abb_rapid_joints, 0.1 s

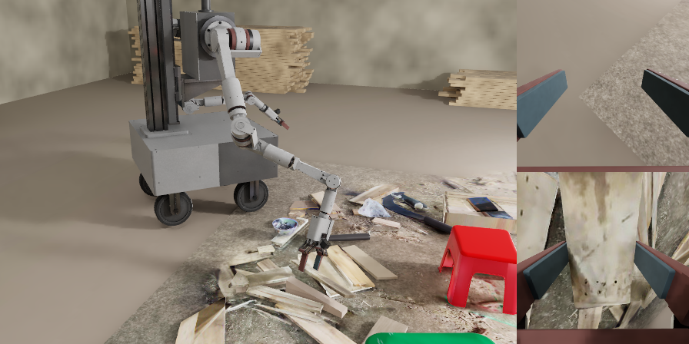R joints 87 -49 -67 -49 17 80 34, 121 -857 83, -39 -20 -90, -86 -27 43, 69. L joints -80 -89 102 -103 14 46 -17, 646 395 238, 75 1 -66, 0 -100 -2, 78. Torso joints 86. Base. Camera -605 -2114 972, 37 86 -34, 92 -39 0
T_ROB_R: MoveAbsJ [87.1,-48.5,-67.2,-48.9,17.2,80.4,33.9], vmax, fine, tool0;
T_ROB_R: g_MoveTo 68.7;
T_ROB_L: MoveAbsJ [-80.3,-88.6,102.2,-102.8,14.2,46.1,-16.8], vmax, fine, tool0;
T_ROB_L: g_MoveTo 78.2;
Set_torso [86.0];
Set_base [0.0,0.0,0.0];

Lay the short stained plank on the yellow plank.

T_ROB_R: MoveAbsJ [87.1,-48.9,-66.3,-49.3,17.7,80.3,34.9], vmax, fine, tool0;
T_ROB_R: g_MoveTo 51.4;
